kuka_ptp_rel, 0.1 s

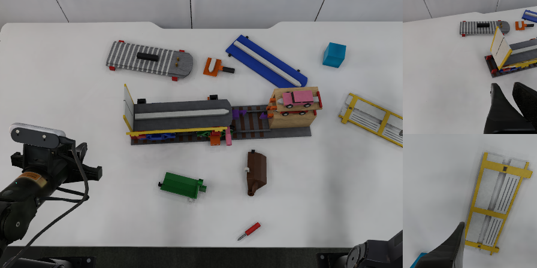R joints -30 117 -80 -3 48 81, 363 -521 99, 12 -9 -99, -94 30 -14, 99. L joints -10 46 -20 -6 19 7, 241 258 229, 74 -15 -66, -20 -98 1, 22. Camera 11 5 845, 38 0 -92, -2 -100 -1

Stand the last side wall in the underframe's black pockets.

R: PTP_REL {A1 -0.81, A2 1.71, A3 -1.11, A4 0.13, A5 0.18, A6 1.27}
R: GRIP(99.2)
L: PTP_REL {A1 0.08, A2 0.03, A3 0.01, A4 -0.21, A5 0.00, A6 0.27}
L: GRIP(22.1)
